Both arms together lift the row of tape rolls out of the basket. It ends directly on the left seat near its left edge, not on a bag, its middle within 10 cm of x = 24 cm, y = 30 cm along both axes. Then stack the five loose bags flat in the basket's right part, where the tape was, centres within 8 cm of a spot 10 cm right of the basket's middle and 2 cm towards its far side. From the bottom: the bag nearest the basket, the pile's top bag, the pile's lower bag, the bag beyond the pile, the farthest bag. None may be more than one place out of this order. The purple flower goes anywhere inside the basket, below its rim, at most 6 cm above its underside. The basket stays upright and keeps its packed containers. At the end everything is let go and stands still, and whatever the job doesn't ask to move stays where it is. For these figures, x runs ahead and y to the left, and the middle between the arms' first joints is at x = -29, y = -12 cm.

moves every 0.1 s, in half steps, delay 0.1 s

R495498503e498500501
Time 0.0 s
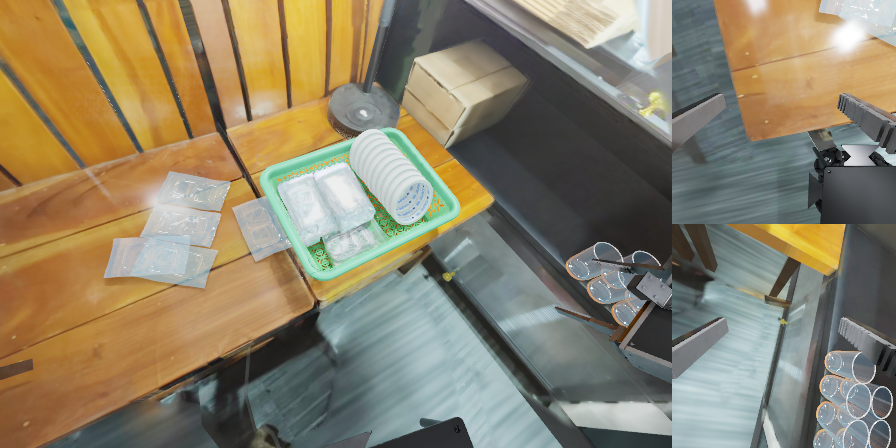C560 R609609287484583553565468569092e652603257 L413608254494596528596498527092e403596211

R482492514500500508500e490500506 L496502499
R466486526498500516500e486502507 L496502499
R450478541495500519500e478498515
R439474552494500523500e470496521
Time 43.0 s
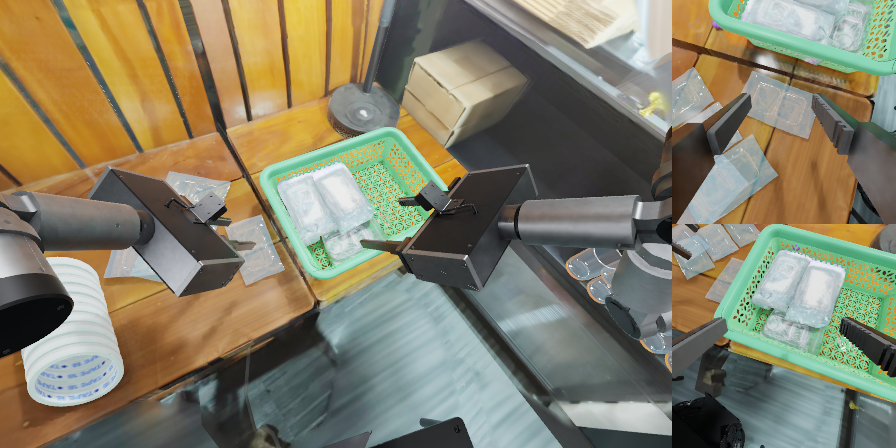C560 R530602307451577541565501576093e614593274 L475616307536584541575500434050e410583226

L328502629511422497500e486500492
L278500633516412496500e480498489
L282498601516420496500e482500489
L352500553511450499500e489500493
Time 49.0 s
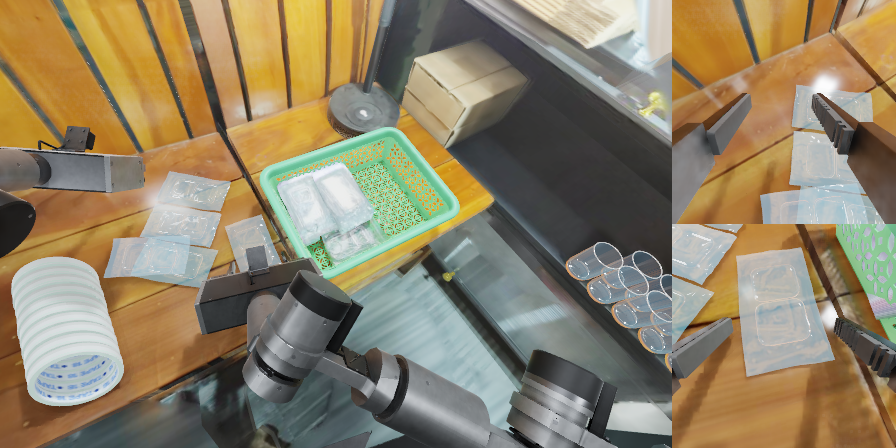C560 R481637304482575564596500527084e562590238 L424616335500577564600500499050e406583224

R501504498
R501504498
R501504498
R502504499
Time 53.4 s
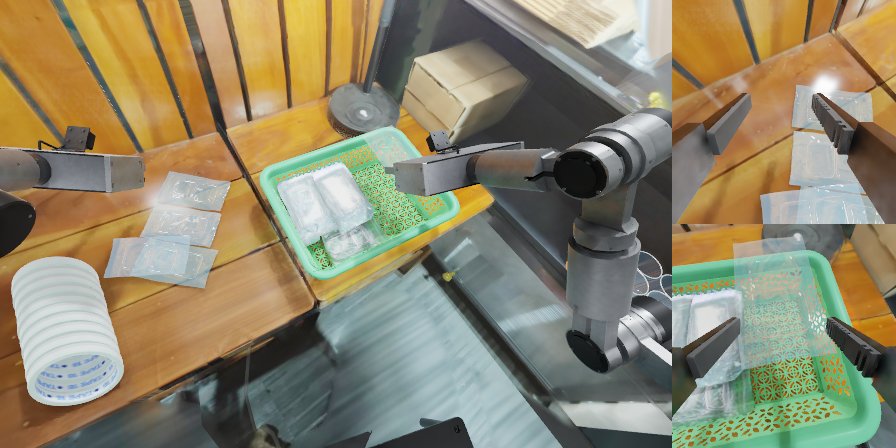C560 R546610343479575562594499533070e601600264 L424616335500577564600500499050e406583224

hold
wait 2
L504504491498498499500e502504499
L514518469494490500500e511516497
L525528444489482501500e522528495
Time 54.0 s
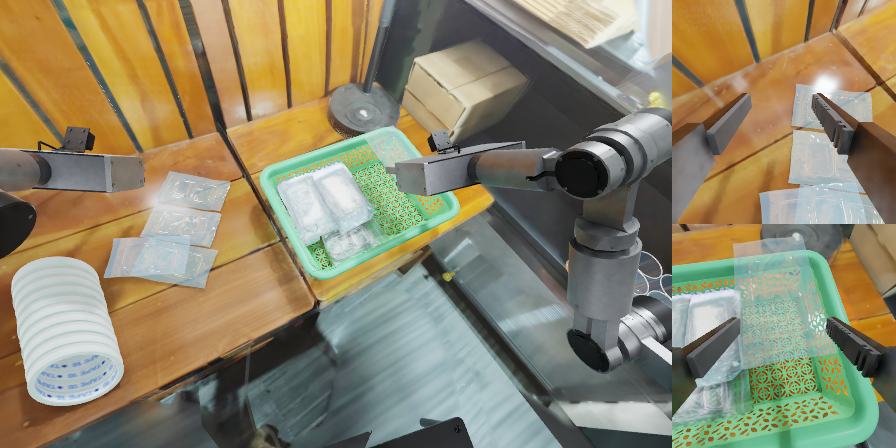C560 R546610343479575562594499533070e602600264 L425616334499577564600500502050e407584223

L530534425485474502500e531536493
L528530414487466501500e535538493
L523520411492464500500e534540488
L515512417494464498500e532536488
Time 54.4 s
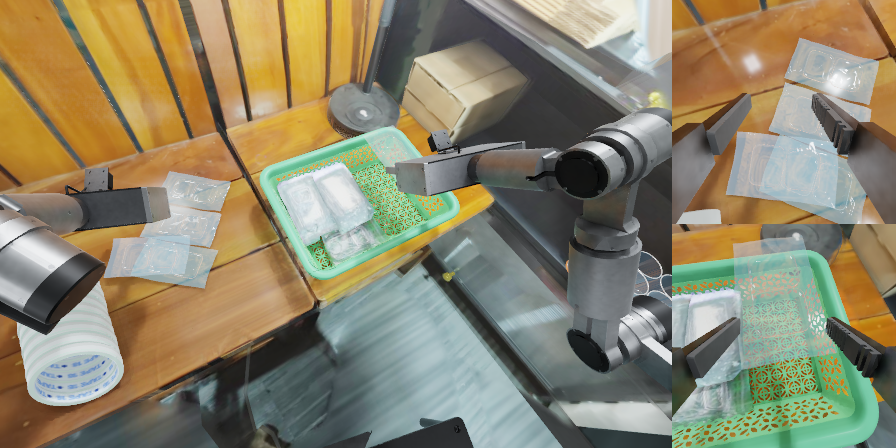C560 R546610343479575562594499533070e602600264 L431622318486582555597501524050e413591222

L511504433499470498500e528528489
L507502458501482498500e517518492
L500502484498494499500e507506498
hold
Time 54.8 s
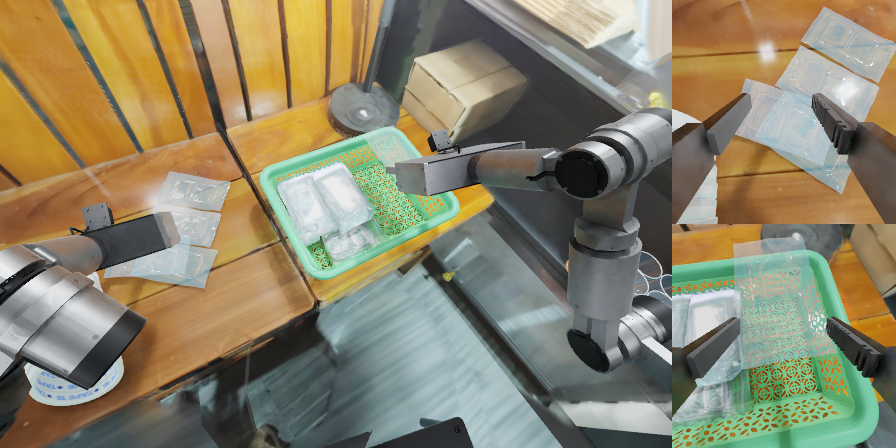C560 R546610343479575562594499533070e602600264 L433624306478583550591500541050e418597220

hold
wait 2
R500510500 L500512500500492500500
R500522500 L500522500500486500500
R501526498 L501524498500486500500
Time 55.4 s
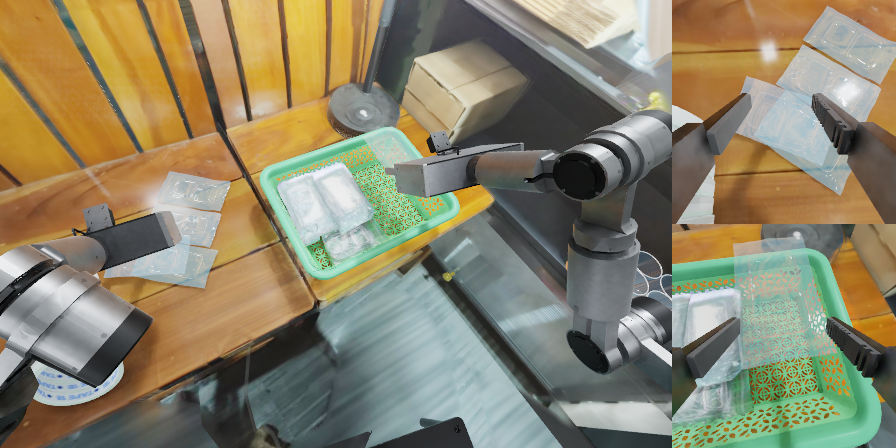C560 R546611343479575562594500533070e602601264 L433625306476583549590500545050e419598220

R501526498 L502524499500486500500
R500526500 L502524499500486500500
R500526500 L501524498500486500500
R500526500 L501526498500492500500
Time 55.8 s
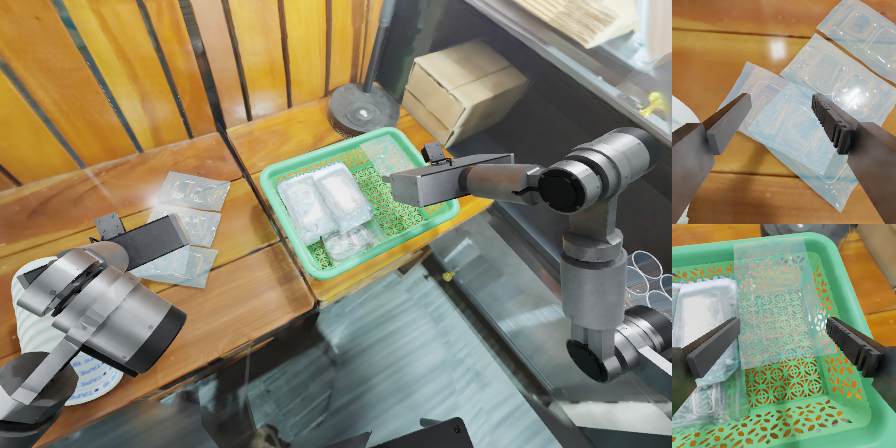C560 R546617342478575562594499534070e603604261 L433630305470584546584500554050e423600220

R500526500e499516481 L502528499
R500516500e496512484 L500516500
R498516499 L503510497
R498522499 L503514495
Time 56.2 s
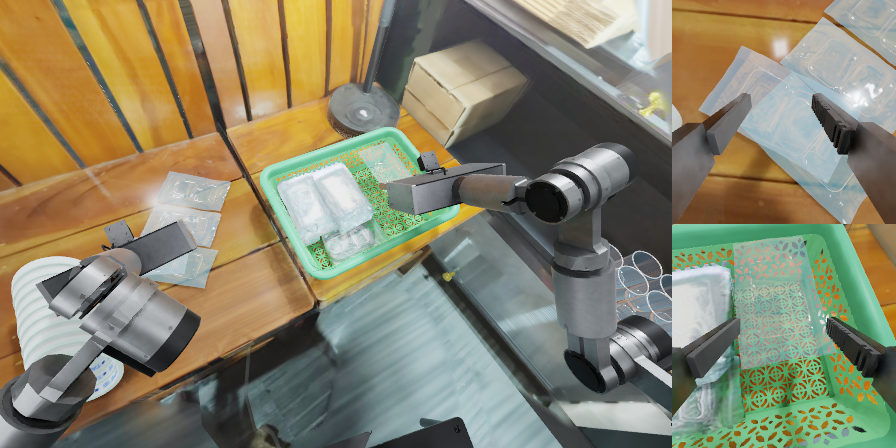C560 R546622342479576562594500533070e604607258 L434635305470584545583500556050e424601218

R501526498499498502490 L503510497
R500526500 L502502499500504500500
R500526500 L513500497500518500500
R500526500 L522502495500532500500
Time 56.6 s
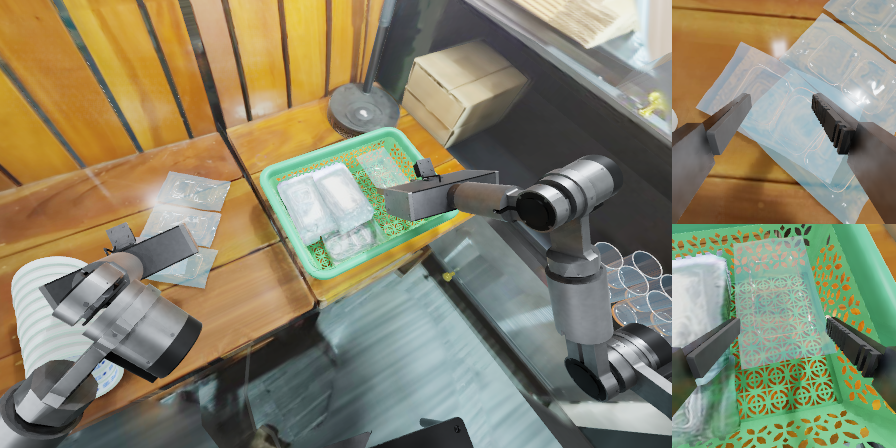C560 R546627343477575562594500534070e605609256 L434635305471583547585500553050e423602217

R500526500 L522502495500536500500
R500526500 L522502495498536499500
R500526500 L522502495498534499500
R501526498 L522502495500534500500
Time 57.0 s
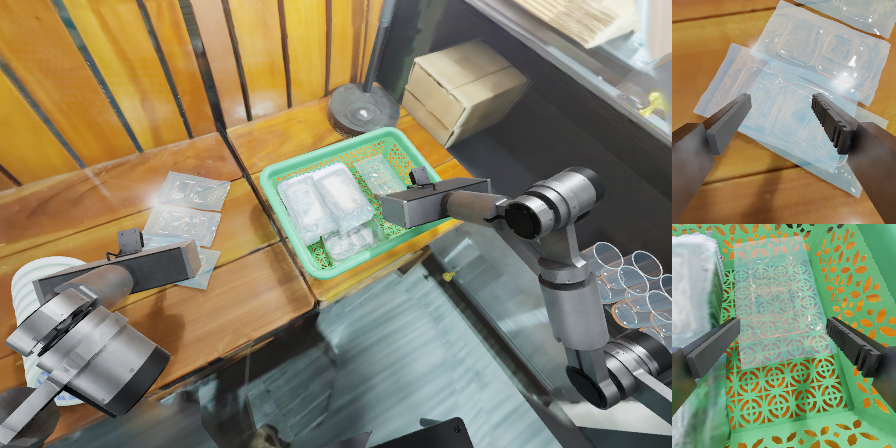C560 R546632343477575562594500534070e606611254 L439635304484583553596500529050e416603213

R501524498 L522502495500536500500
R500520500 L522500495501536498500
R500510500500500500514 L514500495501522498500
R500502500500500500511 L507502498500508500500
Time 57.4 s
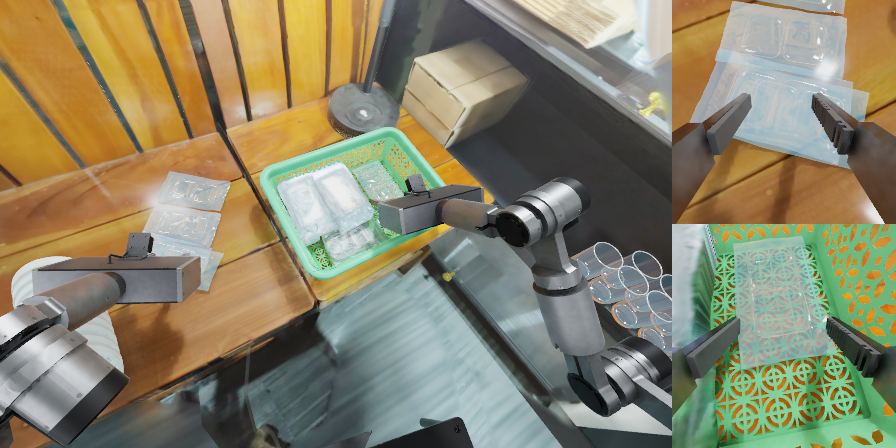C560 R546637342477575562594500534072e607612252 L444635303498583556600500503050e409602210

R500492500500500500505 L503490503
R500484500 L500480506
R500454500 L498460506
R500424500 L501444502
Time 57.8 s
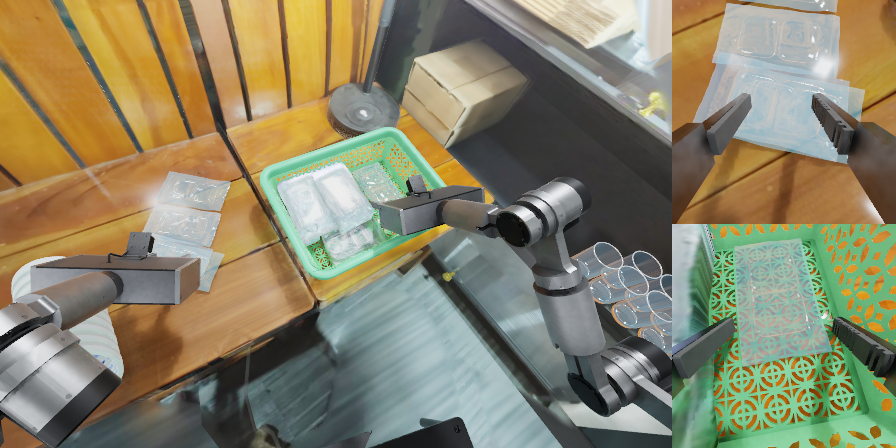C560 R546635342478576561594500534081e607611253 L444634303499584555600500501050e408601211

R498412501 L499438502
R499414502 L499438502
R500414500 L499438502
R500414500 L502438501
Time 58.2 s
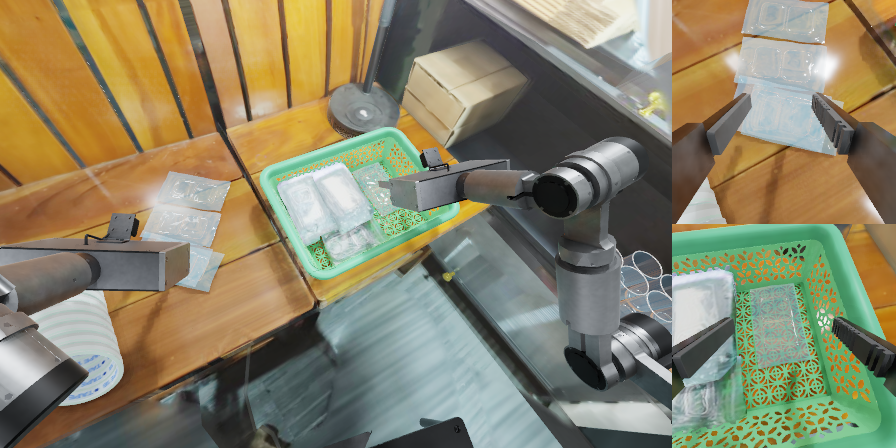C560 R546615342478576561594500534081e602604261 L444619303499584554600501501050e409595217

R500450500 L502464501
R498484501 L499490502
hold
hold
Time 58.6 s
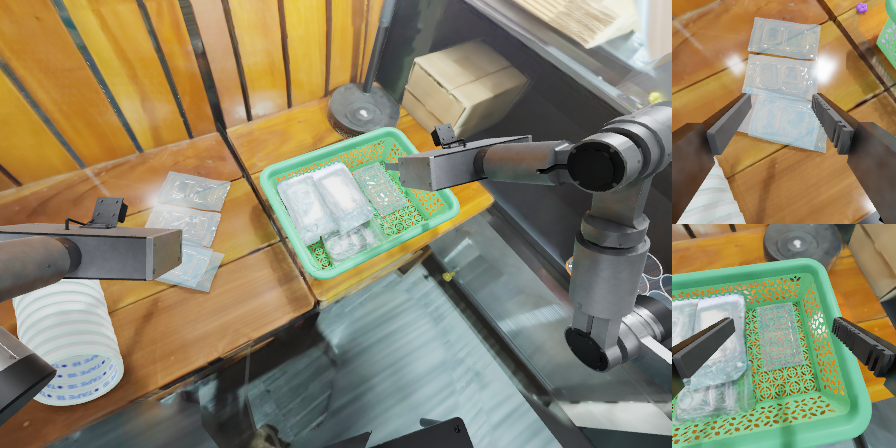C560 R546607343477575562594500534081e600599265 L444614303499583555600500501050e409591220

hold
L497502510e501498502
L489504534502502501500e498492506
L475504564504502499500e494484509
L460506585506502500500e493480511
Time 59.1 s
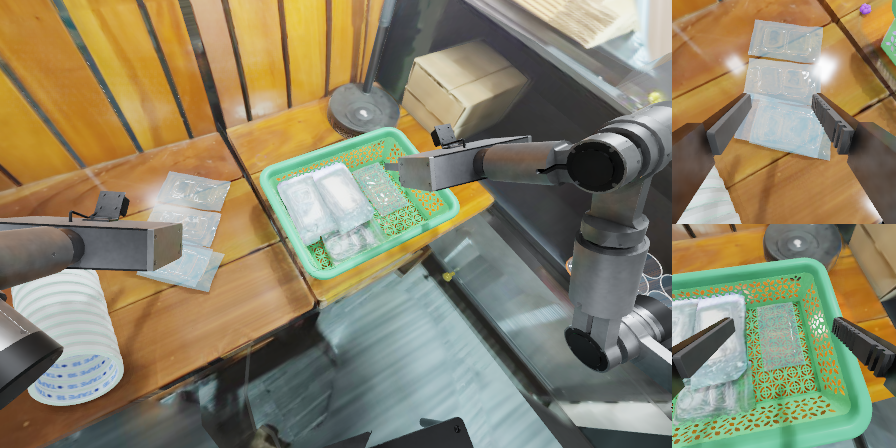C560 R546607343477575562594500534081e600599265 L443615308500583555600500500050e409590220

L448506596511502499500e491478510
L441506594511500499500e491476510
L440502582510500501500e493478511
L446500565510500501500e494482507
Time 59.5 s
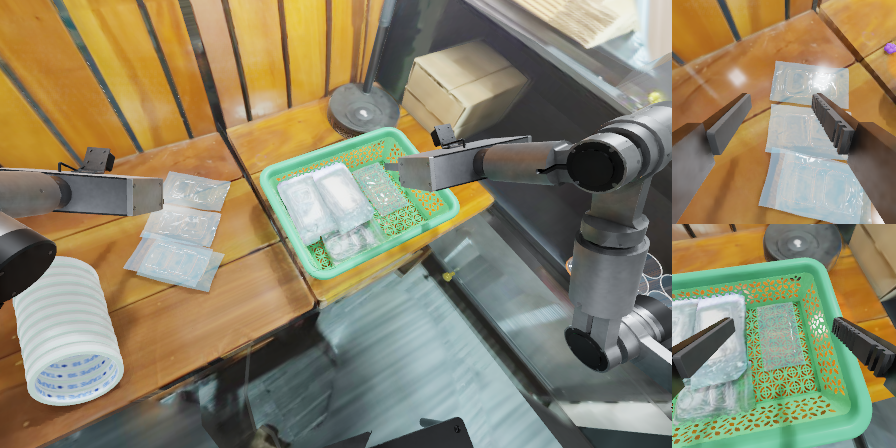C560 R546607343477575562594500534081e600599265 L431617328501579561600500499050e407586223

L465498539506500500500e495490503
L486500513e499496502
hold
hold
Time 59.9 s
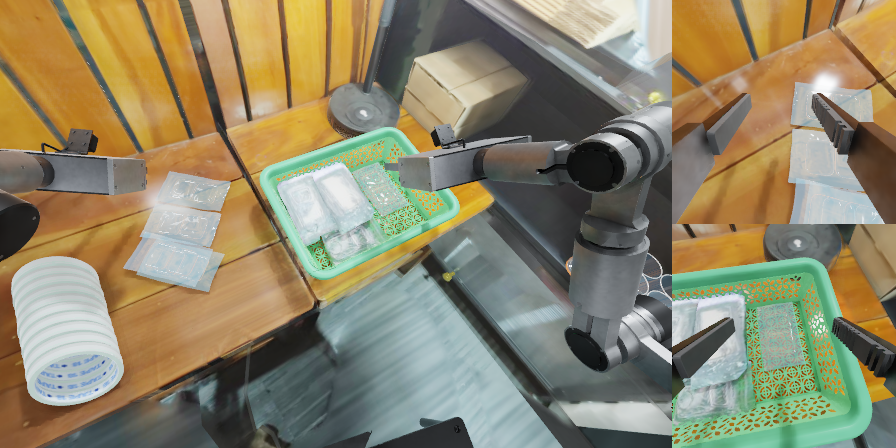C560 R546607343477575562594500534081e600599264 L425617335500577564600500499050e406584223

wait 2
R486502498500496500500e496500499
R448508493500484500500e480496497
R397512484498470499500e462488494
R353516468498458499500e446480492
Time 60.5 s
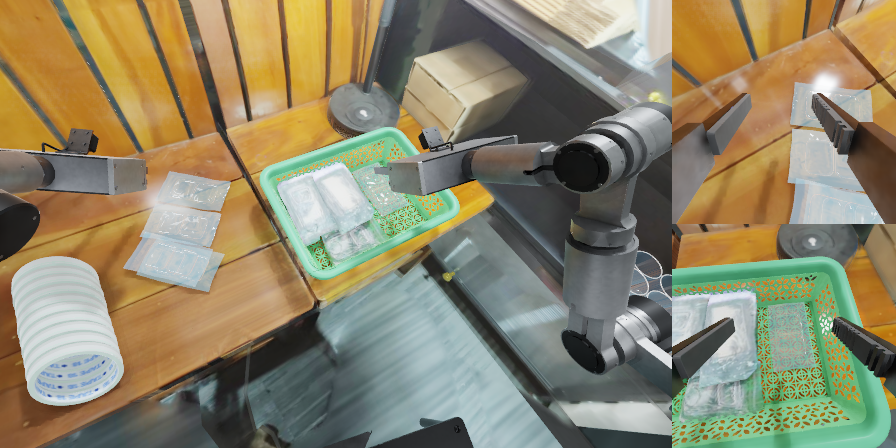C560 R538610341473576559591500542081e597599264 L425617335500577564600500499050e406584224

R323518450500448500500e436476485
R307520430499444502500e430472482
R301516414501442504500e427468477
R310520397501444504500e429466471
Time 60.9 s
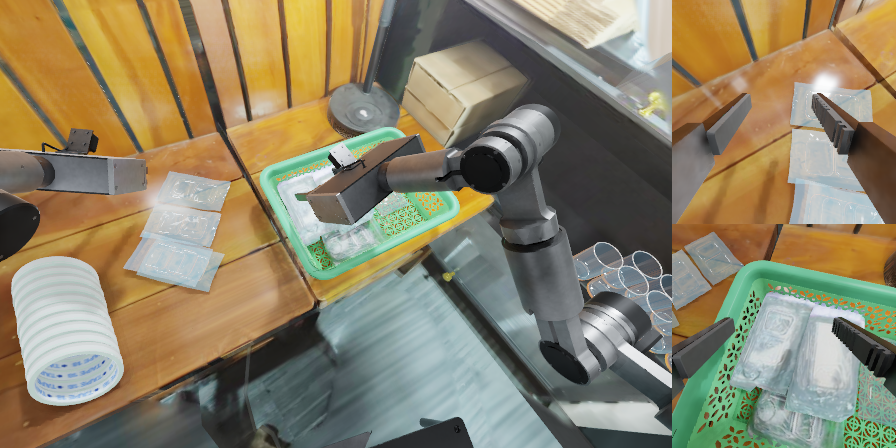C560 R500614329452576543567501574081e584594260 L425617335500577564600500499050e406584224

R325516387502450507500e434466468
R353516390503456505500e442470468
R384514404503466503500e452472471
R418510425503476503500e467480477
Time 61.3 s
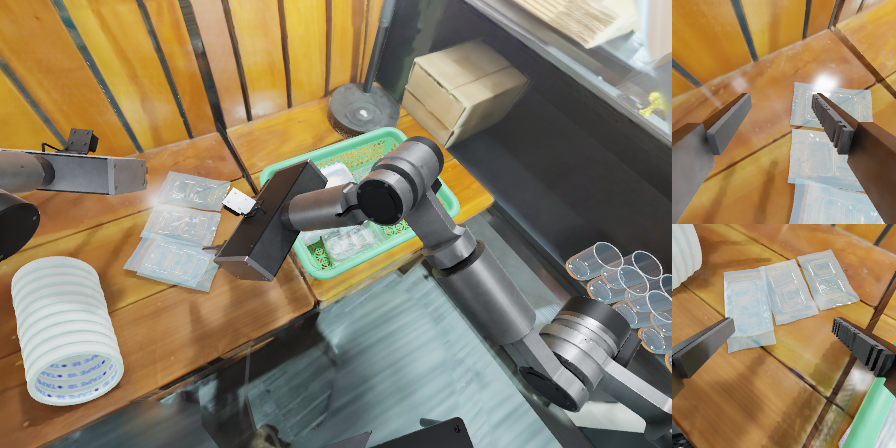C560 R465618307436573524537501593081e571587254 L425617335500577564600500499050e406584224

R452504455501484502500e481490485
R484502483e493496494
R497500497
hold
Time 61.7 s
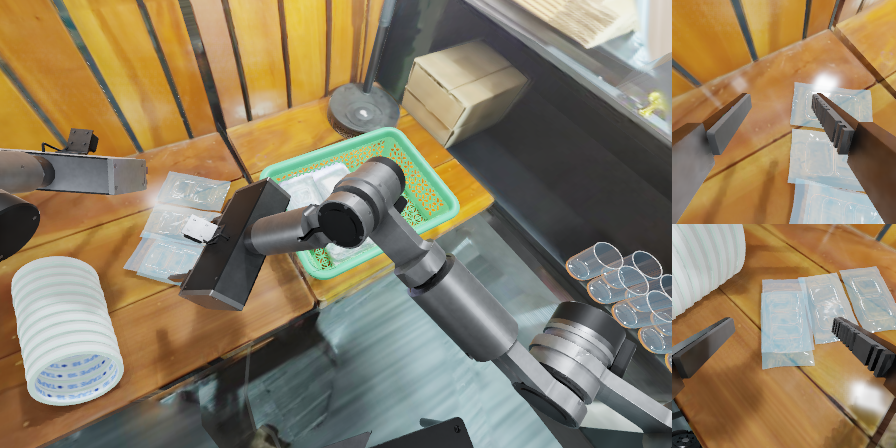C560 R456619298433572519527500596081e566584251 L425617335500577564600500499050e406584224

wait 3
R498510501500500500504
R497520503
R497524503500498500500
R497526503
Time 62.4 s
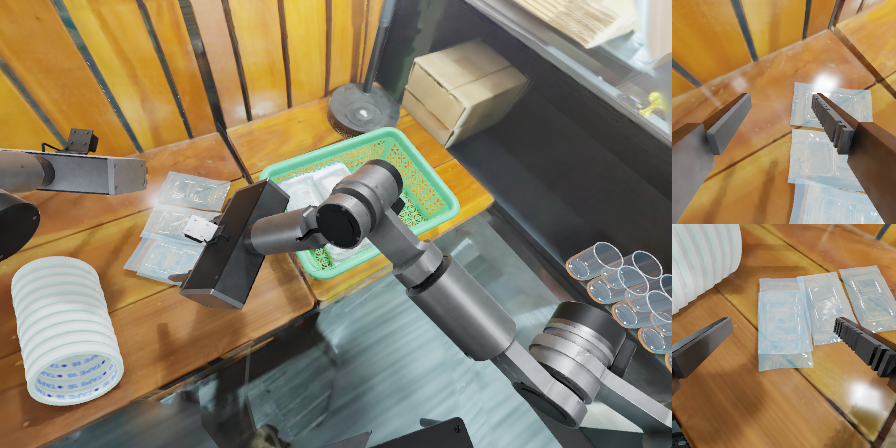C560 R455621299433572519527500596084e566584251 L425617335500577564600500499050e406584224

R495526505502498501500
R495524505502496501500
R498514501
R499514502
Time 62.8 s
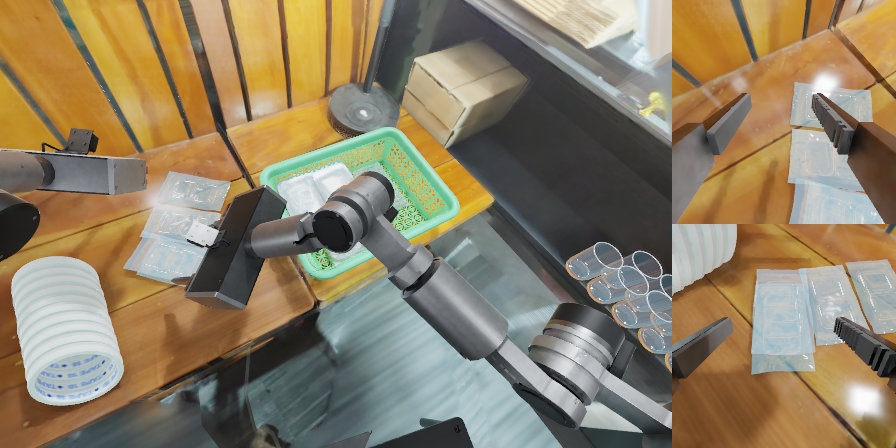C560 R454626300433572518525499597084e566585251 L425617335500577564600500499050e406584224

R498516501
R498516501e492500490
R496514501
R494514500
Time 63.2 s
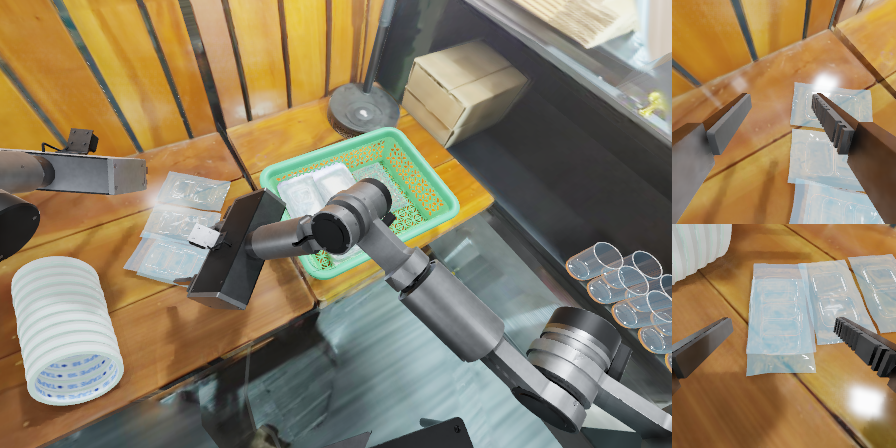C560 R454629301433572518525499597084e566585250 L425617335500577564600500499050e406584224

R494512500
R496510501
R496508501
R496508501
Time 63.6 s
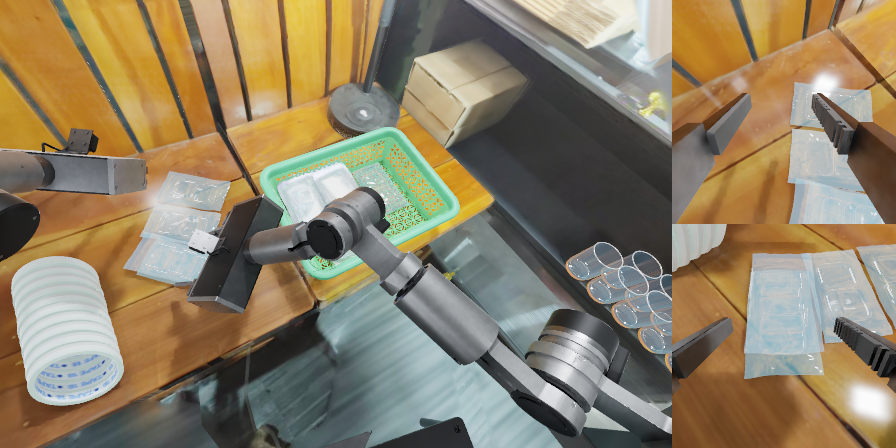C560 R453633300433572518525499597084e565584250 L425617335500577564600500499050e406584224

R496508501
R498506501
R498504501
R498506499
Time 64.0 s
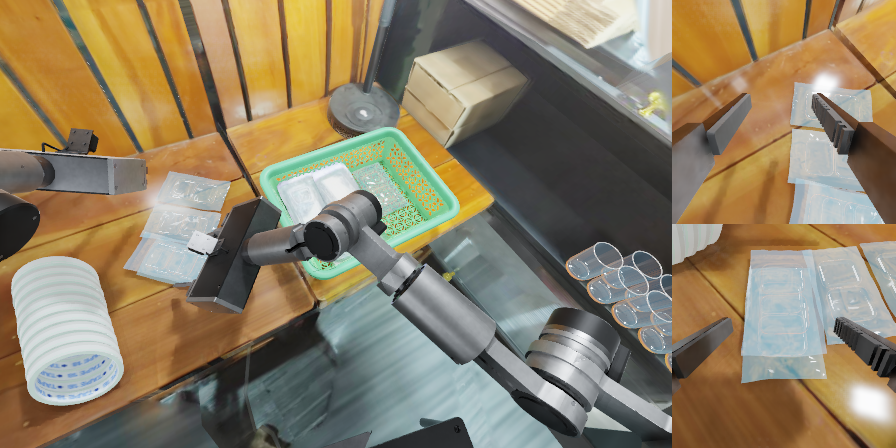C560 R452634301433572518525499597084e565583250 L425617335500577564600500499050e406584224

R498506499
R498504499
R498504499
R498504501
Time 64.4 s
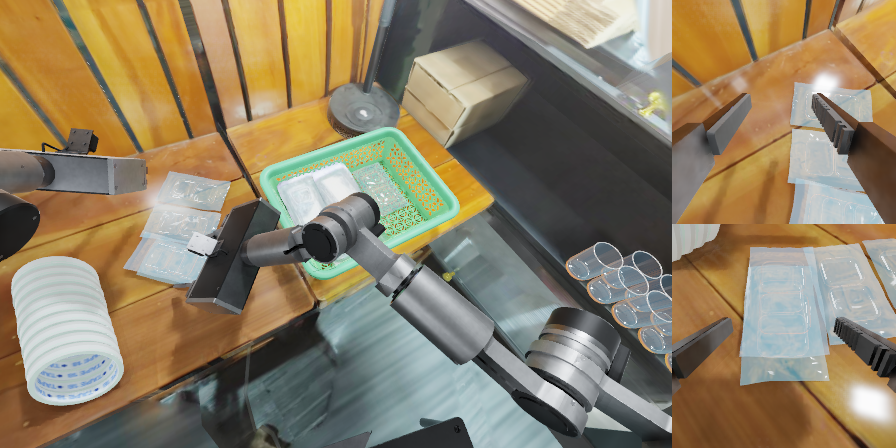C560 R452635301433572518525499597084e564583250 L425617335500577564600500499050e406584224

R498504501
hold
R500504500
R502504501
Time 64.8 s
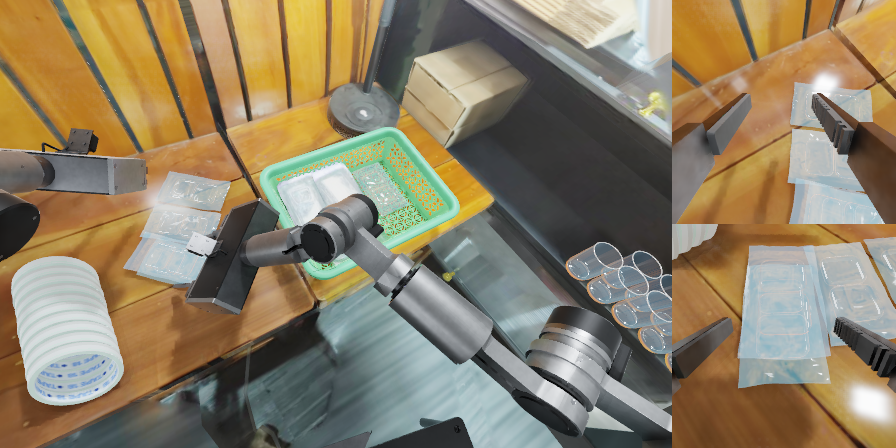C560 R452636301433572518525499597084e564582250 L425617335500577564600500499050e406584224

R502504499
R502506499
R502504501
R502504501
